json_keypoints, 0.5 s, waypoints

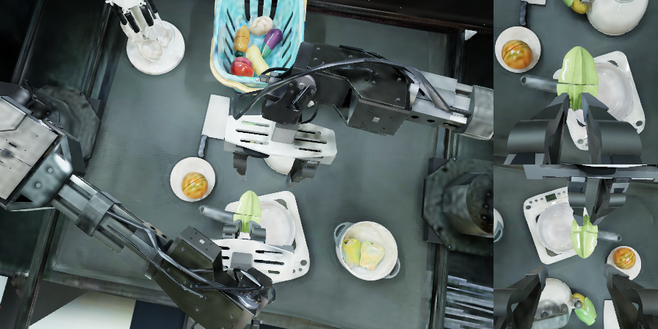R -45 -18 216, -39 6 -92, -5 100 8, 64. L -124 1 156, 37 4 -93, 8 -100 -1, 11. Camera -114 1 719, 17 3 -99, 18 -98 0
{"right": {"points": [2.1, -25.3, 326.1, -42.4, -59.9, 212.3, -46.7, 23.2, 219.3]}, "left": {"points": [-169.4, -3.4, 267.3, -123.2, -14.1, 156.0, -125.8, 17.0, 156.3]}}

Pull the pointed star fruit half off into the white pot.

{"right": {"points": [-4.3, -7.0, 295.9, -51.0, -42.5, 183.1, -53.3, 41.4, 189.0]}, "left": {"points": [-168.1, -5.0, 272.9, -121.6, -12.2, 162.1, -123.3, 7.8, 161.8]}}
